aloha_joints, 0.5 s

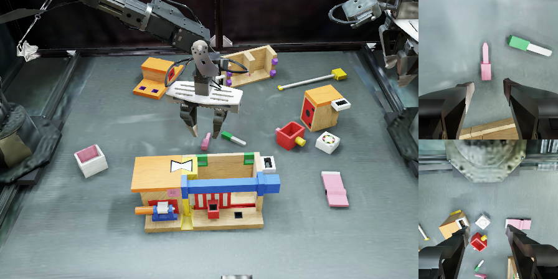R joints 0 -40 38 1 90 2, -4 -313 208, 0 0 -100, -100 1 0, 49. L joints 4 23 6 0 60 -72, 16 37 45, 0 -2 -100, -26 -96 2, 33. Camera -562 8 586, 72 3 -70, 1 -100 -3
[0.061, 0.401, 0.107, -0.003, 1.046, -1.259, 0.54, -0.002, -0.692, 0.666, 0.010, 1.566, 0.027, 0.81]

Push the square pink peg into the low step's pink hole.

[0.065, 0.443, 0.124, -0.003, 1.003, -1.254, 0.55, -0.002, -0.692, 0.666, 0.010, 1.566, 0.027, 0.81]
